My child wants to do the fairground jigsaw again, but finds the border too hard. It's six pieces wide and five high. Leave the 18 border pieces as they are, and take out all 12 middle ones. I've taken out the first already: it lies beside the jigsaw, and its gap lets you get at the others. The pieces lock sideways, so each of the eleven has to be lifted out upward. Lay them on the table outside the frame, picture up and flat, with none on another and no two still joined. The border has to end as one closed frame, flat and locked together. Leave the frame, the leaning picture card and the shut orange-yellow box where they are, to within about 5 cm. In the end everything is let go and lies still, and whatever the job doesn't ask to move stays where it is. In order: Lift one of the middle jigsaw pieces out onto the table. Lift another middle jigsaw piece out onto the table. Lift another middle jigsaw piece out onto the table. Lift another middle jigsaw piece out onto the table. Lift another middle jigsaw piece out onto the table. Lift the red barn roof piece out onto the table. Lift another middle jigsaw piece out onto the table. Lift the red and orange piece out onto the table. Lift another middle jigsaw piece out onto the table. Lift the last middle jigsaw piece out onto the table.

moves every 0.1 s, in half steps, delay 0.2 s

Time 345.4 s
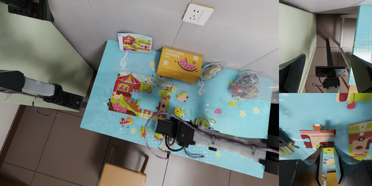C580 R546701248501600500412501547021 L404635352513588546597498475087

R503522496
R501522497
R503526496
R504528495
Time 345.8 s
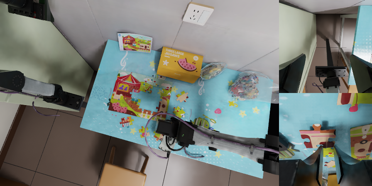C580 R546703248500600500412500547021 L404635352513588546597498475087

R504524495
R504516495
R503510496
R504508495
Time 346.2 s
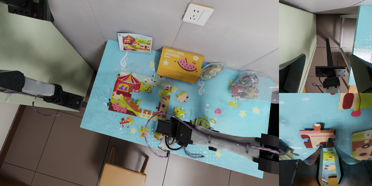C580 R546706248500600500412500547021 L404635352513588546597498475087

R506508494
R506508494
R506508494
R507508496
R507508496
R506508494
R506508494
R507508496
R507508496
R506508494
R506506494500502500514
R504504495501502502508
